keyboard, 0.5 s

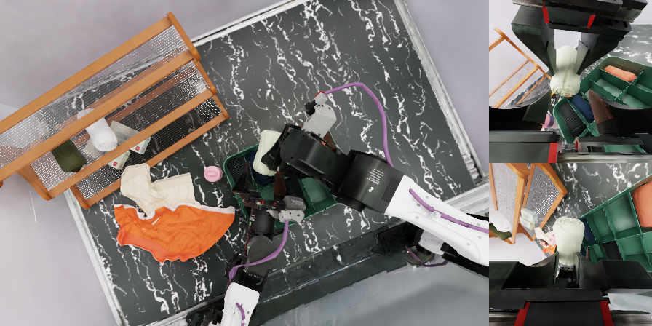R 65 676 36, -42 83 36, 85 50 -16, 32. L 45 720 7, 17 8 98, 89 41 -19, 83. Camera 898, 0 100 4, 100 0 0

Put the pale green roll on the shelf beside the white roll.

R> f1 x7 L> w1
